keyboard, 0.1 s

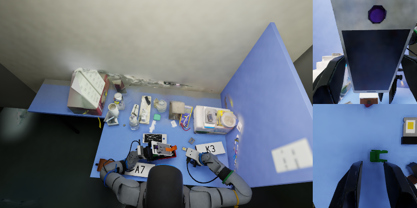R 223 968 174, -36 92 15, 41 2 91, 25. L 34 825 203, 85 -52 12, 13 0 -99, 64. Camera 1026, 1 87 50, 100 -2 0

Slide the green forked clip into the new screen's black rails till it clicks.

R> f2 s1 L> x11
